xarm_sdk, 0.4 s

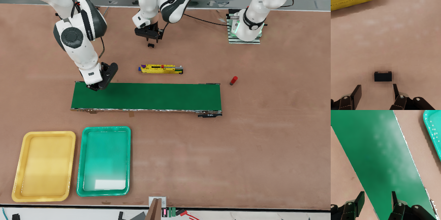R 442 -281 159, -1 0 -100, 90 -43 -1, 50. L 97 -55 52, -2 1 -100, -23 -97 -1, 57. Camera 865 19 1036, -32 1 -95, -1 100 1
right.set_servo_cartesian([442.2, -281.5, 159.5, -179.6, 0.3, 64.6])
right.set_gripper_position(475)
left.set_servo_cartesian([96.9, -54.5, 51.8, -179.4, 1.1, -13.4])
left.set_gripper_position(542)

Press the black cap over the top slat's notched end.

right.set_servo_cartesian([439.1, -283.3, 163.1, -179.8, 0.1, 64.6])
right.set_gripper_position(473)
left.set_servo_cartesian([99.2, -66.1, 43.3, -179.9, 0.1, -12.8])
left.set_gripper_position(548)
